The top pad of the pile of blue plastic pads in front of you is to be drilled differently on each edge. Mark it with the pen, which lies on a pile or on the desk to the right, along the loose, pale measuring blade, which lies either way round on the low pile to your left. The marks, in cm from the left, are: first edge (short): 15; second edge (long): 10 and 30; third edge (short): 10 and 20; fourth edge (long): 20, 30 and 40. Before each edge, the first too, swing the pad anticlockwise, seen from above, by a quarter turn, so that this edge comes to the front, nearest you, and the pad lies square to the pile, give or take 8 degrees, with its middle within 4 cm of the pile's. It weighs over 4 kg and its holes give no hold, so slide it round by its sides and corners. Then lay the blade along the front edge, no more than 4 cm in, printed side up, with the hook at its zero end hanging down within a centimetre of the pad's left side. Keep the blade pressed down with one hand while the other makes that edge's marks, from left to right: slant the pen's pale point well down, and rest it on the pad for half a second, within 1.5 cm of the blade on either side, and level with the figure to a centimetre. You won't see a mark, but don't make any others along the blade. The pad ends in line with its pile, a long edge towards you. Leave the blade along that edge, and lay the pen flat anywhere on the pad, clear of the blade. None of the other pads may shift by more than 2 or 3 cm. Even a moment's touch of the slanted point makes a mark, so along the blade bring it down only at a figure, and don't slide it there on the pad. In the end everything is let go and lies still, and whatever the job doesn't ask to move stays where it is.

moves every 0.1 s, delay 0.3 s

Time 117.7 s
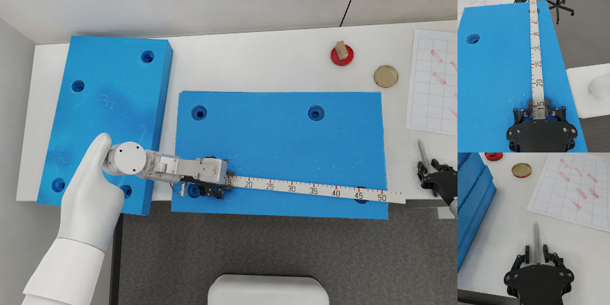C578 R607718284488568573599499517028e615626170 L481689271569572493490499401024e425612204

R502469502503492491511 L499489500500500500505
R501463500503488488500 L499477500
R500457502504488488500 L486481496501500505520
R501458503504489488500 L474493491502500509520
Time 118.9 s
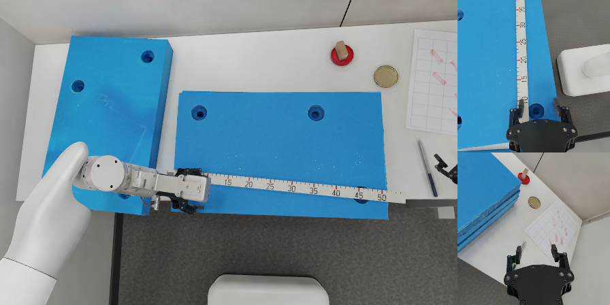C578 R603683288487565574571454553063e622610164 L464685263551586494489499401061e410596198

R479497513502493493500 L481498492501500506500
R480495515502492491500 L478499492501500508500
R477495514502492492500 L480499493501500507500e487498490
R487496509501495496500 L489499496501500503500e490503492
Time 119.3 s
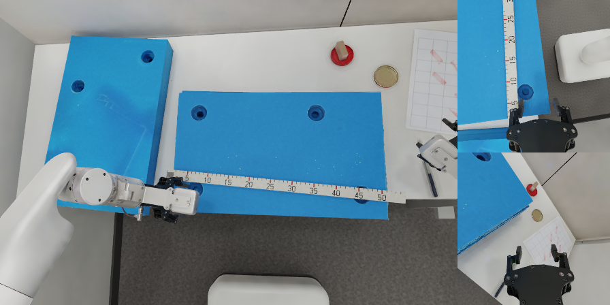C578 R592680295486565575553441561062e619610171 L452685258539592495488499401062e404591194

R490498506501496497500 L493499496500499502500
R490498507501496495500 L490499495500500504500
R488498507501496496500 L490498496501500503500
R491497507501497497500 L491499497501500502500
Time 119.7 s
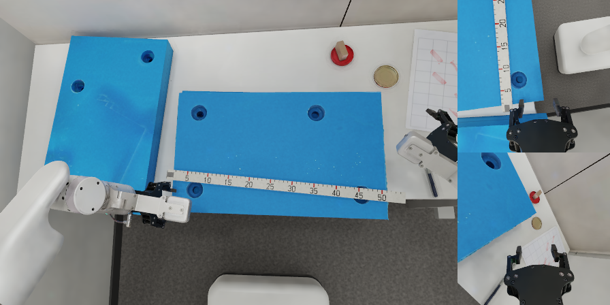C578 R585678299485565575542436564062e616610176 L446685256532595496489499401062e401589191

R494498505501497497500 L492499498500500502500
R493498504500497497500 L493499498500499503500
R494498504500498497500 L493499498e494503495
R494498505501498498500 L494499498501500502500e493504495
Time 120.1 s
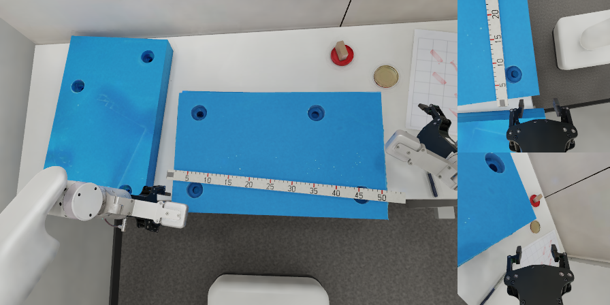C578 R581678302484564575535433565062e614610179 L442685254529596496488499401062e399589190

R495499504501498498500 L496499498
R497499502 L499499499
hold
hold
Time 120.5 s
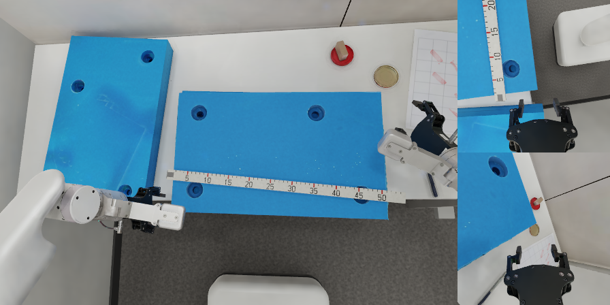C578 R579677303484564575531431566062e613610180 L440685253525597497488500401062e398589188

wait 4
R500511500 L500510501
R499522500 L501520501
R499531498 L502526498
R499531498 L501526498
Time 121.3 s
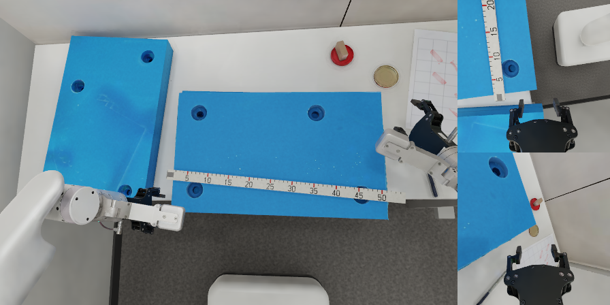C578 R579677304484564575530431565062e612610181 L440685254525597497489500401062e398589188

R496519498 L503517498
R493508498 L506507498
R493502499 L508502498
R492501498 L509501497499501499500
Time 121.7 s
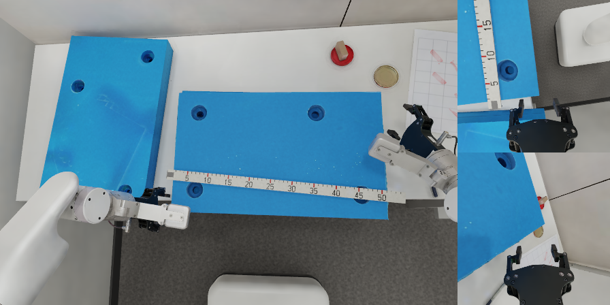C578 R578687304484564575530431565062e610613182 L441694254526597497489500401062e399593190

R492502498499499501500 L509501496499502499500
R491502498499498502500 L510500496499502498500e499505500
R490501498 L513500495499503498500e499505500
R488501498499498502500 L516500493499503497500
